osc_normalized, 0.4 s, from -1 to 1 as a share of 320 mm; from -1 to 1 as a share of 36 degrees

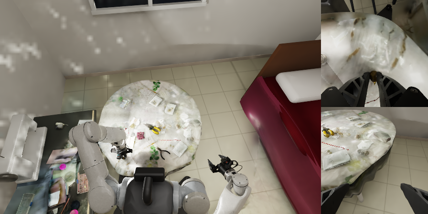R 252 -405 124, 74 32 -59, 39 -92 0, 82. L 281 218 21, -26 0 -97, 2 100 -1, 10. Camera -83 -41 1305, 53 0 -85, 2 -100 1

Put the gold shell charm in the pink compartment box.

[0.000, 0.000, 0.000, 0.000, 0.000, 0.000, -1.00, 0.001, 0.001, 0.064, 0.000, 0.000, 0.000, 0.86]
